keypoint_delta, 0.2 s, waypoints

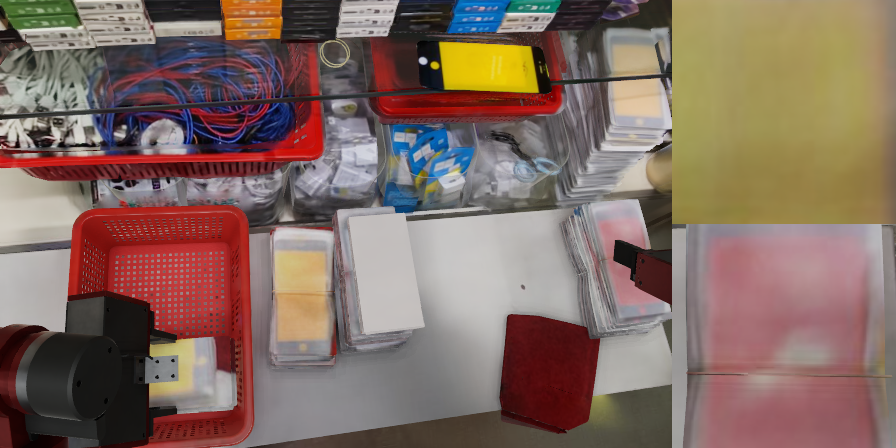R 504 653 196, -6 85 52, 99 0 12, 78. L -121 710 37, 34 94 3, 9 0 -100, 73. Camera 781, 12 94 31, 99 -12 0

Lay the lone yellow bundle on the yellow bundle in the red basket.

R500500500 L500506499496500540503500459
